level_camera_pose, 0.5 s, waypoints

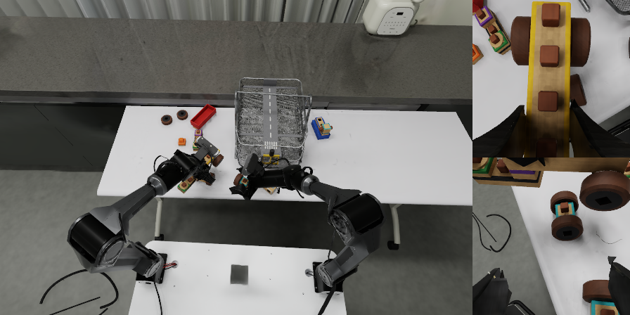R -3 819 408, -81 55 21, 34 14 93, 79. L -133 774 443, 7 87 49, 78 26 -57, 31. Camera 938, -1 85 53, 100 1 0
R499705352419555521534514593079 L467693361507587549578526443031

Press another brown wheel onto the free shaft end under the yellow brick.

R496706348415552513529525592080 L471698361516587546590507457017
